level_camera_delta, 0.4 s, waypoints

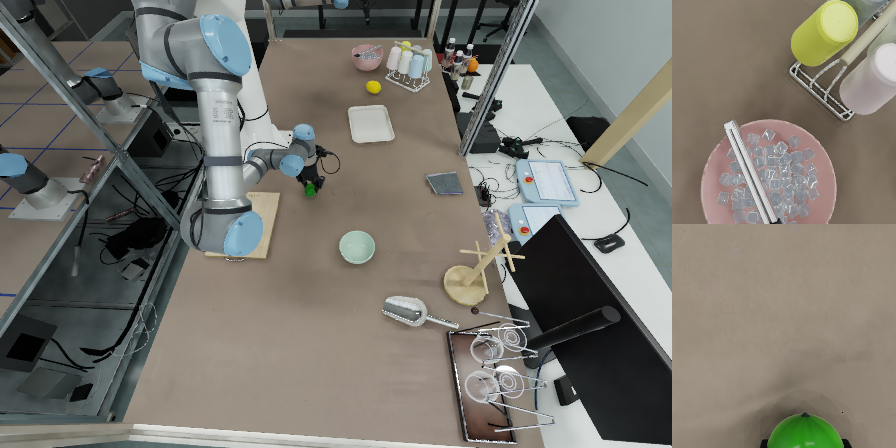R -135 981 858, 0 100 0, 91 0 -40, 49. L 166 731 1909, 18 98 0, -2 0 -100, 88. Camera 1009, -2 83 56, 100 3 0

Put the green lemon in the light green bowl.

R500467499500500501460
